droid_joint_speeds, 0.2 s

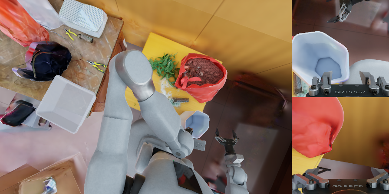R joints -108 60 34 91 21 5 -14, 302 -348 145, 79 20 -58, 24 -97 -1, 102. L joints -22 -75 93 -129 -113 28 -43, 182 -91 341, 6 -37 -93, -98 -18 1, 56. Camera 241 190 1271, 6 2 -100, 35 -93 0

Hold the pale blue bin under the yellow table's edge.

[0.00, 0.00, 0.00, 0.00, 0.00, 0.00, 0.00, 0.00, -0.03, -0.01, 0.03, 0.00, 0.00, -0.03, 0.03, 0.44]
